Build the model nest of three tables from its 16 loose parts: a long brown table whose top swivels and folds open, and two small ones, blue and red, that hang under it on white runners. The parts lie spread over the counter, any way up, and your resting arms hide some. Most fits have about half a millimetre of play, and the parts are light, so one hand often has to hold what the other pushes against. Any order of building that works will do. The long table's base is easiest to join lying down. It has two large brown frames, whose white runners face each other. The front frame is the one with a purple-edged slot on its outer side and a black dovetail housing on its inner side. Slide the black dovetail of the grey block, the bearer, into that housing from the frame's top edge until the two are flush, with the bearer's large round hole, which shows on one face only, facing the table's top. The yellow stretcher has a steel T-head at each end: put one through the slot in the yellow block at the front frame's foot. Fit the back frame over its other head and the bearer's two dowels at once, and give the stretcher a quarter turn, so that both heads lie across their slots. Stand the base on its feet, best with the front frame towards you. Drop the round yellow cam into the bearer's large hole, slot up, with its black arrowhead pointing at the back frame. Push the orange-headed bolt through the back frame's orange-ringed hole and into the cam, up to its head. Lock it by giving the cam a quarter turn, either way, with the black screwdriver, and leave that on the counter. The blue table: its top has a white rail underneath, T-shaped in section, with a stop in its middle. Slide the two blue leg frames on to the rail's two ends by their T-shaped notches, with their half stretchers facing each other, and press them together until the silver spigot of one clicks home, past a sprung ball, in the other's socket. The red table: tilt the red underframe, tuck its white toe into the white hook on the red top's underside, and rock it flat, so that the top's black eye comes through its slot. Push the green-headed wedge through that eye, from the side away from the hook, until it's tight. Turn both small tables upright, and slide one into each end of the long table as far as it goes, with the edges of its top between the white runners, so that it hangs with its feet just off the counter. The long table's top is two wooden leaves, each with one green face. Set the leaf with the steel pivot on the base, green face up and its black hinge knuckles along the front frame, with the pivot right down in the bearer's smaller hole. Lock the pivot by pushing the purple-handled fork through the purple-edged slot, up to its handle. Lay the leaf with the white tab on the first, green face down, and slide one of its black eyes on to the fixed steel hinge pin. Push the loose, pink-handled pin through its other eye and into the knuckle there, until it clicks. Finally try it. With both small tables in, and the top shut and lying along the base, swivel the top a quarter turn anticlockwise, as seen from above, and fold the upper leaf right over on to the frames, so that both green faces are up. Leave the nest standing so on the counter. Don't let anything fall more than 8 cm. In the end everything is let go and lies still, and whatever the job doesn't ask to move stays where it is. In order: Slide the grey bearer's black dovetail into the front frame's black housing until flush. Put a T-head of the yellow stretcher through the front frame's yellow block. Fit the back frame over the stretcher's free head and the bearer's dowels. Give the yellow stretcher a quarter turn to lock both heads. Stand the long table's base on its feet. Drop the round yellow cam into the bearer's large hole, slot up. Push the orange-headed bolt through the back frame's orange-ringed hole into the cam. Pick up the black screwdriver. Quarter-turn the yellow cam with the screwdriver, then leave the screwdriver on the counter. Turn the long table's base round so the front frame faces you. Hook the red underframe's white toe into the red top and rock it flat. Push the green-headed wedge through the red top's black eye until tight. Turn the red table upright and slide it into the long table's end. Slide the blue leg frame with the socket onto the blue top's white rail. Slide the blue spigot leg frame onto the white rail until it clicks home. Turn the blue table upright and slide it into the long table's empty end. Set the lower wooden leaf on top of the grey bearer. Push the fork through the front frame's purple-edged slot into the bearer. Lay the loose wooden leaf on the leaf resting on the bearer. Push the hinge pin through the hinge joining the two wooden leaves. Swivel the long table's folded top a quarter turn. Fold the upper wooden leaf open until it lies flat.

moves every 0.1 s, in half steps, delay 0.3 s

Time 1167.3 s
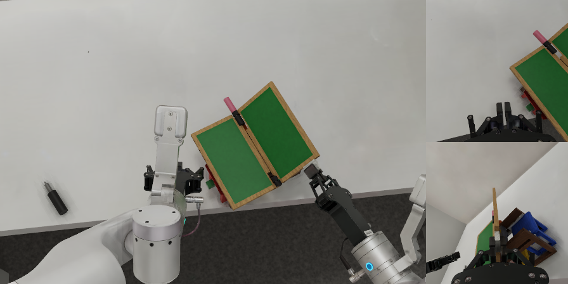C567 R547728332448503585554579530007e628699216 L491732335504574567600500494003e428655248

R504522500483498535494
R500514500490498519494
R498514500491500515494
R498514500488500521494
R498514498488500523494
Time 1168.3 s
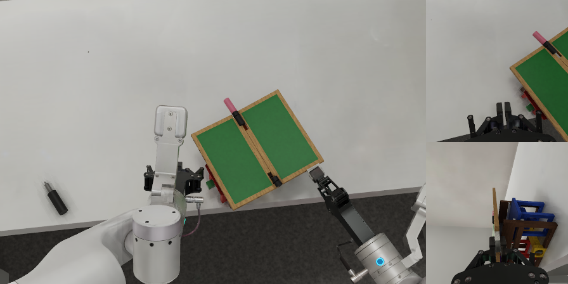C567 R549737333447499585509599507007e622703213 L491732335504574567600500494003e428655248

R496504498498498506494
R496502498
R496502498
R496502498
R496500498
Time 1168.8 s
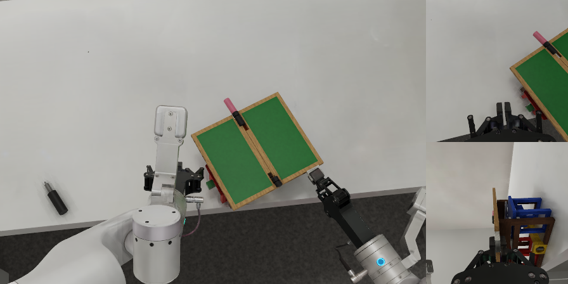C567 R549738333447498584501600503007e620704213 L491732335504574567600500494003e428655248

R496500498
hold
hold
hold
hold
R498500500500500500514
R498500500500500500514
R500500500500500500511
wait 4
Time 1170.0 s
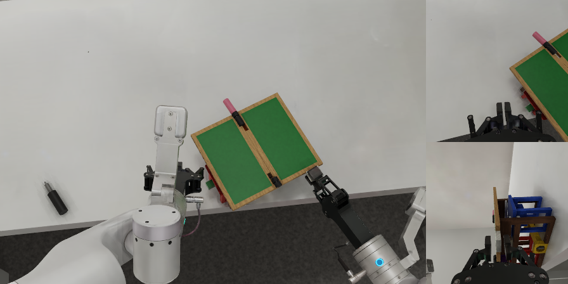C567 R548738332446498584501600503019e620704213 L491732335504574567600500494003e428655248

R509502489 L501494486500500500540
R516502477 L502486474500500500540
R527500464 L502482472500500500540
R531500458 L502484478500500500526
R529502460 L503488482500500500514
R518502475 L503492490500500500505
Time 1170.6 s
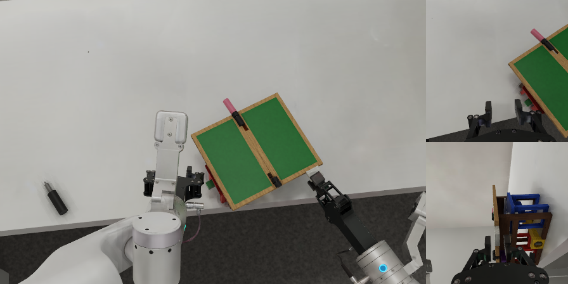C567 R550738329446498584501600503019e622703210 L491730332503575567600500494040e427654247

R509494483500502500540 L502496496
R505488482500502500540
R505490482500500500529
R505494490500500500510
R505494492
